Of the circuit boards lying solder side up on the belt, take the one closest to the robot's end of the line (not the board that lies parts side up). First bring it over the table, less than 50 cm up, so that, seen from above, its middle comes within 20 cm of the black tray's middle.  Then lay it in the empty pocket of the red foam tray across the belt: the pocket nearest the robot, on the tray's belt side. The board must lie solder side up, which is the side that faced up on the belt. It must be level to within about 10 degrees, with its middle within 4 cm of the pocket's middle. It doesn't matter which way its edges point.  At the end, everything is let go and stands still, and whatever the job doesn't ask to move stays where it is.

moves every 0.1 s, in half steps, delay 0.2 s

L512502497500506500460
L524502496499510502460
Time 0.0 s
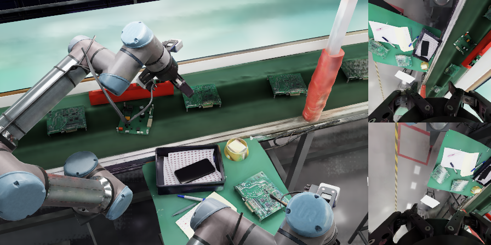C548 R586723355539588528445498584088 L504720485541587529444498583088

L535504492497516500460
L535502492497514500490
L537502492497516500464
L542502490498516499478
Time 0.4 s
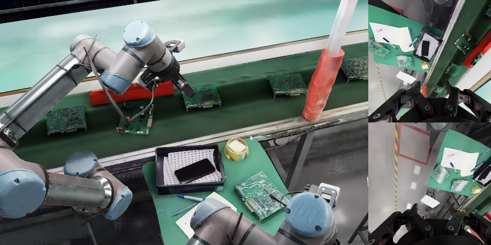C548 R586723355539588528445498584088 L506720484542587527448499585060

L544502489498516499491
L547502489497516498491
L548502488497518498500
L548502488497518498500
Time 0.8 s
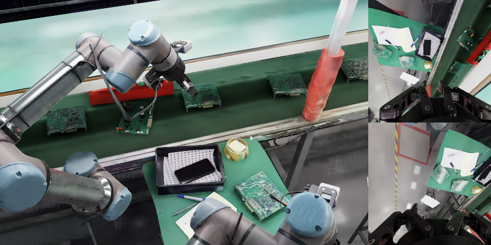C548 R586723355539588528445498584088 L511721483544587523453500588038

L548502488497518498500
L548502488497518498500
L548502488498516496500
L550502486498516496500
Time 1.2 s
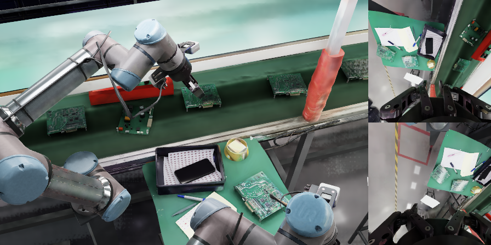C548 R586723355539588528445498584088 L517721482546587518460502592038

L550502486498516496500
L550502486498516496500
L550502486498518496500
L550502486498518496500
